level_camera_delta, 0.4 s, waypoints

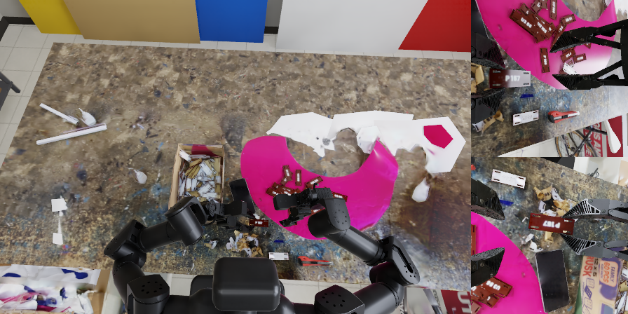R 177 1141 263, -36 93 -4, -13 -1 99, 43. L 65 1143 235, 69 72 -2, -4 1 -100, 28. Camera 1280, 0 91 41, 100 0 0

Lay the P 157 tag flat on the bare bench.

R538534520504432490501 L408514401499503494487
